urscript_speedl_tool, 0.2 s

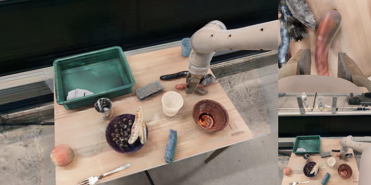R 238 715 512, 0 100 -1, -11 -1 -99, 55. Camera 736, 0 83 56, 100 0 0

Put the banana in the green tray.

speedl(in_tool([-0.001, 0.001, 0.007, 0.01, -0.01, 0.01]), a=5)
rq_move(231)
